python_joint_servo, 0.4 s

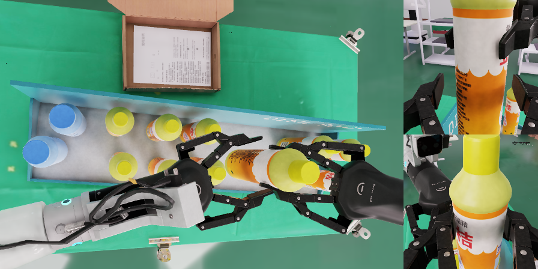R joints 99 -27 -91 78 -2 -55 -22, 429 -34 463, 29 93 -21, 95 -30 0, 47. L joints -72 52 49 -54 28 72 20, 429 -44 416, 22 -98 0, -98 -22 0, 75. Camera 464 180 889, 2 -26 -96, -3 -96 26
right.servo_j([1.731, -0.476, -1.584, 1.355, -0.039, -0.960, -0.378])
right.gripper.move(0.047)
left.servo_j([-1.250, 0.902, 0.863, -0.934, 0.488, 1.249, 0.346])
left.gripper.move(0.075)

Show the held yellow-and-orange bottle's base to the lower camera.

right.servo_j([1.730, -0.475, -1.584, 1.358, -0.038, -0.956, -0.379])
right.gripper.move(0.032)
left.servo_j([-1.245, 0.906, 0.864, -0.952, 0.491, 1.229, 0.345])
left.gripper.move(0.032)
